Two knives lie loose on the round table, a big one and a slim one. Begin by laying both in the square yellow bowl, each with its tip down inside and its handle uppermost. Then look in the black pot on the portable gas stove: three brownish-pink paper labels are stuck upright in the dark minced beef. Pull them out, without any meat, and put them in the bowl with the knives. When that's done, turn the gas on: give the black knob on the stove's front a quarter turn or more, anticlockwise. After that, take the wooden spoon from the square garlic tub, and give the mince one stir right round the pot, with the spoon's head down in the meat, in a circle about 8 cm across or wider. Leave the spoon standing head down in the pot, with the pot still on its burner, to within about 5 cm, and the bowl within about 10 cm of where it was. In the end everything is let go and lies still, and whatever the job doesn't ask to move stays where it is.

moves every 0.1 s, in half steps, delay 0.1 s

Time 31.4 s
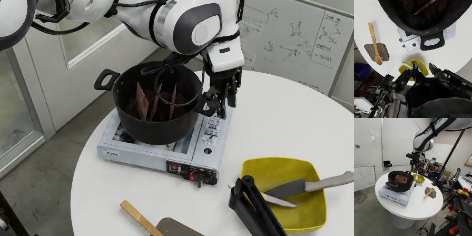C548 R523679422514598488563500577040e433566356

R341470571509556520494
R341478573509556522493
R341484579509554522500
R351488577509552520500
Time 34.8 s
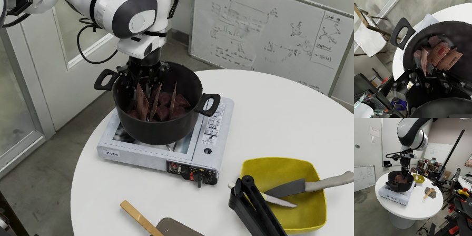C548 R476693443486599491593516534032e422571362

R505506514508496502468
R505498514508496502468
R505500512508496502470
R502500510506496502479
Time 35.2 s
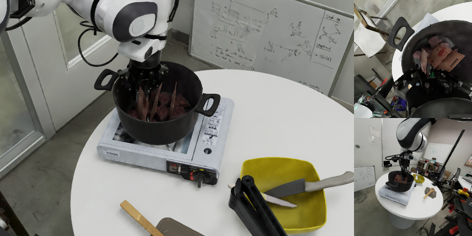C548 R476693444487599492593515534012e423573362

R502500506506496502489
hold
hold
hold
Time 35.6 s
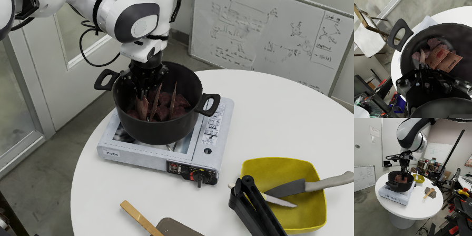C548 R477693445486599495592515536002e424573362

R496500496
R496500494
R498500492
R498500492
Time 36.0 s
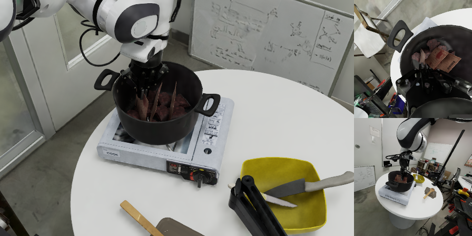C548 R477693445486599495592515537002e424572362

R498500492
R498500492
R498500494
R498500496
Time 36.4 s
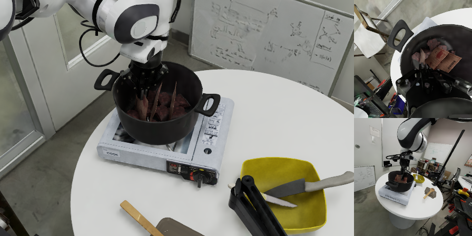C548 R477693445486599495592515536002e424572362

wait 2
R502476500
R506452502
R512406503
R518366503
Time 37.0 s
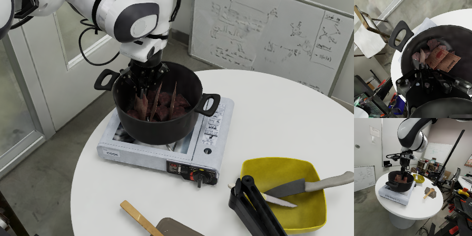C548 R477690445486599496592515537002e424569360

R526338501
R528326503494502498498
R524352503494504496498
R522382503492504496498
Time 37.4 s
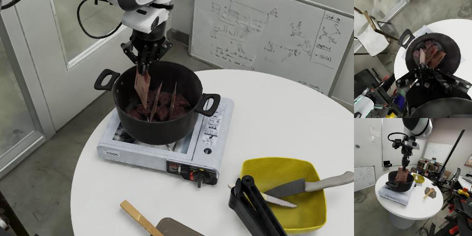C548 R479665446484599498591515538002e425562355

R516432499492504496498
R516470499492504494498
R516492499492506494498
R516498497492506494498
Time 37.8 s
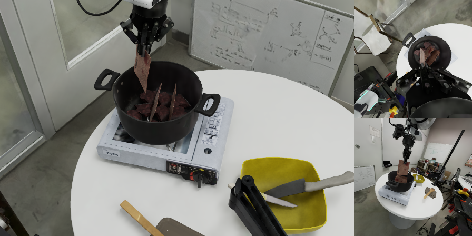C548 R480659446484599498591516539002e425559353

R514498499492506494498
R514498499492504494498
R514498501494504496498
R512498503496502496498
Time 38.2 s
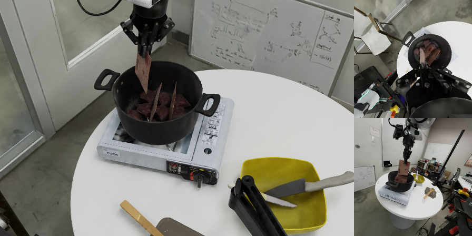C548 R480658446485599496592515537002e425560353

R508500506
R506500504
hold
hold
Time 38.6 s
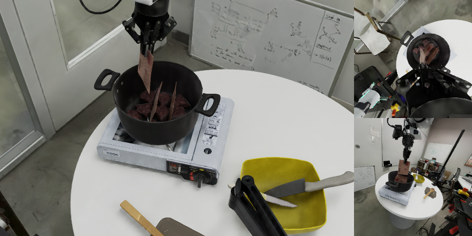C548 R482659446487599494592515536002e425561354

hold
hold
hold
R509498486500508502498
R523498473500516502498
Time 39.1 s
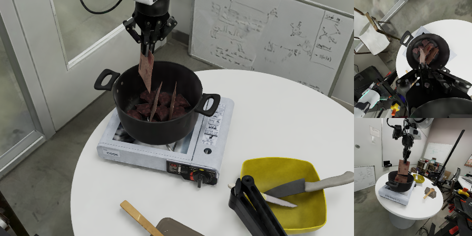C548 R483658446487599494593514535002e426561354

R554496444502534504498
R574494417504548506498
R595494390506564510498
R603490377513574511498
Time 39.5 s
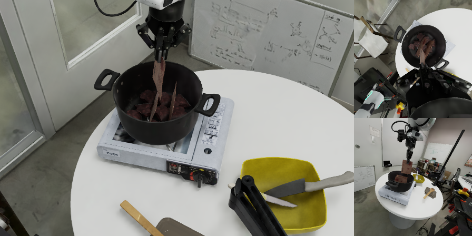C548 R497658434486599495598514512002e429559351

R605492373517582511498
R602496371516586509498
R597504376516588509498
R595510380516588509498
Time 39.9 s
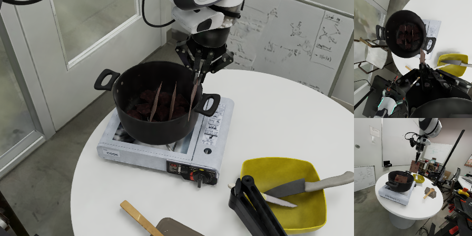C548 R515658416484599503596516477002e435555346

R597522382516590507498
R601530383516592507498
R601546387514594507498
R601558391514594505498
